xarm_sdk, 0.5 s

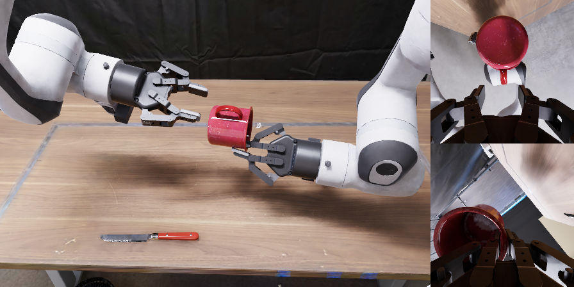R 467 -43 168, 24 97 0, -62 16 -77, 8. L 482 46 268, -16 -97 -19, 89 -23 40, 47. Camera -89 -8 651, 76 2 -65, 2 -100 -1
right.set_servo_cartesian([467.4, -43.3, 167.5, -90.1, 39.8, -14.2])
right.set_gripper_position(75)
left.set_servo_cartesian([482.1, 46.0, 268.3, 115.6, 63.4, 13.6])
left.set_gripper_position(469)

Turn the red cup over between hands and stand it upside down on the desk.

right.set_servo_cartesian([467.4, -43.3, 167.5, -90.2, 39.9, -14.2])
right.set_gripper_position(0)
left.set_servo_cartesian([480.4, 23.0, 263.8, 116.0, 63.9, 15.1])
left.set_gripper_position(428)
